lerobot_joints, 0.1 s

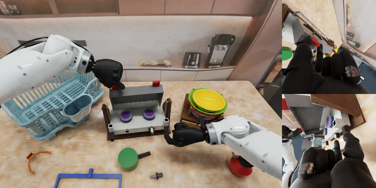R joints -59 -41 35 -75 -134 9 -64, 446 -130 102, 59 34 -73, 30 -93 -19, 31, tips -6 -132 186, -7 -167 185, -10 -140 106, 3 -137 95, 18 -130 87. L joints 13 -51 -11 -66 103 -44 50, 558 107 265, 15 2 -99, 13 -99 0, 27, tips -4 134 182, -3 174 179, -15 141 92, 4 140 85, 17 139 82. Camera 92 -13 692, 70 2 -71, 2 -100 -1
{"right_j1.pos": -59.4, "right_j2.pos": -40.6, "right_j3.pos": 34.7, "right_j4.pos": -75.3, "right_j5.pos": -134.2, "right_j6.pos": 8.9, "right_j7.pos": -63.6, "right_grip.pos": 33, "right_thumb_x.pos": -6.4, "right_thumb_y.pos": -132.1, "right_thumb_z.pos": 186.0, "right_index_x.pos": -7.3, "right_index_y.pos": -166.6, "right_index_z.pos": 185.1, "right_middle_x.pos": -9.6, "right_middle_y.pos": -140.3, "right_middle_z.pos": 105.7, "right_ring_x.pos": 3.1, "right_ring_y.pos": -137.3, "right_ring_z.pos": 94.9, "right_little_x.pos": 18.3, "right_little_y.pos": -130.3, "right_little_z.pos": 87.4, "left_j1.pos": 13.0, "left_j2.pos": -51.5, "left_j3.pos": -10.9, "left_j4.pos": -66.3, "left_j5.pos": 102.6, "left_j6.pos": -44.3, "left_j7.pos": 49.6, "left_grip.pos": 29, "left_thumb_x.pos": -4.3, "left_thumb_y.pos": 134.4, "left_thumb_z.pos": 181.6, "left_index_x.pos": -3.5, "left_index_y.pos": 173.6, "left_index_z.pos": 179.0, "left_middle_x.pos": -14.6, "left_middle_y.pos": 140.8, "left_middle_z.pos": 92.0, "left_ring_x.pos": 3.7, "left_ring_y.pos": 140.2, "left_ring_z.pos": 85.1, "left_little_x.pos": 17.1, "left_little_y.pos": 139.1, "left_little_z.pos": 81.5}

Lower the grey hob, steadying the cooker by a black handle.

{"right_j1.pos": -58.7, "right_j2.pos": -43.5, "right_j3.pos": 33.9, "right_j4.pos": -71.2, "right_j5.pos": -135.3, "right_j6.pos": 10.4, "right_j7.pos": -64.4, "right_grip.pos": 31, "right_thumb_x.pos": -6.4, "right_thumb_y.pos": -132.1, "right_thumb_z.pos": 186.0, "right_index_x.pos": -7.3, "right_index_y.pos": -166.6, "right_index_z.pos": 185.1, "right_middle_x.pos": -9.6, "right_middle_y.pos": -140.3, "right_middle_z.pos": 105.7, "right_ring_x.pos": 3.1, "right_ring_y.pos": -137.3, "right_ring_z.pos": 94.9, "right_little_x.pos": 18.3, "right_little_y.pos": -130.3, "right_little_z.pos": 87.4, "left_j1.pos": 13.0, "left_j2.pos": -51.5, "left_j3.pos": -10.9, "left_j4.pos": -66.3, "left_j5.pos": 102.6, "left_j6.pos": -44.3, "left_j7.pos": 49.6, "left_grip.pos": 0, "left_thumb_x.pos": -4.4, "left_thumb_y.pos": 134.5, "left_thumb_z.pos": 181.6, "left_index_x.pos": -3.8, "left_index_y.pos": 174.1, "left_index_z.pos": 179.2, "left_middle_x.pos": -14.6, "left_middle_y.pos": 140.8, "left_middle_z.pos": 92.0, "left_ring_x.pos": 3.7, "left_ring_y.pos": 140.2, "left_ring_z.pos": 85.1, "left_little_x.pos": 17.1, "left_little_y.pos": 139.1, "left_little_z.pos": 81.5}
